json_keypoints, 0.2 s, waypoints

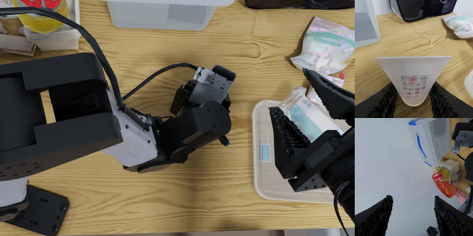R 199 -119 339, 73 61 -30, -54 25 -80, 57. L 324 -53 37, 88 -21 -42, -21 -98 6, 42. Camera -2 -1 707, 34 0 -94, 30 -95 11
{"right": {"points": [110.8, -191.9, 375.5, 219.6, -128.4, 370.2, 177.5, -108.8, 308.2]}, "left": {"points": [218.6, -27.3, 87.9, 318.0, -83.2, 39.2, 330.8, -22.7, 35.3]}}

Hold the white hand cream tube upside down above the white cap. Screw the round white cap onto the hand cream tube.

{"right": {"points": [110.8, -191.8, 375.5, 219.7, -128.3, 370.5, 177.2, -108.5, 307.9]}, "left": {"points": [224.1, -15.0, 78.1, 334.1, -33.8, 33.0, 335.7, -13.9, 32.9]}}
